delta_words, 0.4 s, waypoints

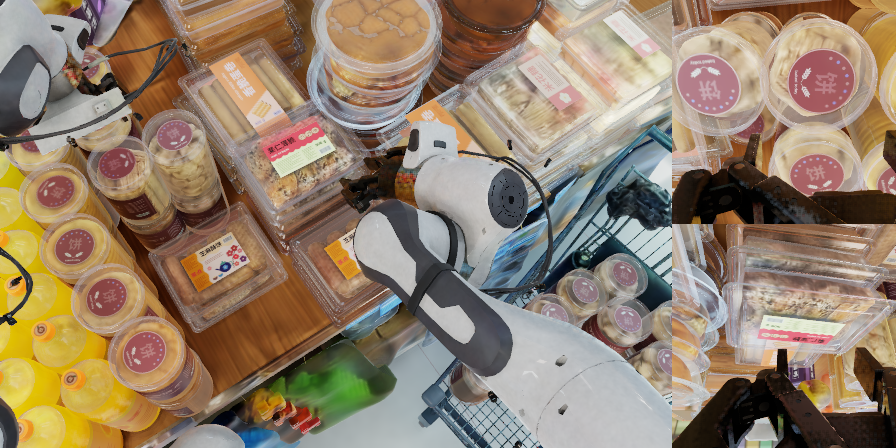R 36 856 480, -48 72 50, -71 1 -70, 52. L -399 841 556, 2 99 12, -86 7 -50, 88. Camera 1238, 0 91 41, 100 0 0

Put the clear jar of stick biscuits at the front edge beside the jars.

R near 1 tipaway 0 open 1 L left 20 down 40 away 15 tipnear 7 ccw 6
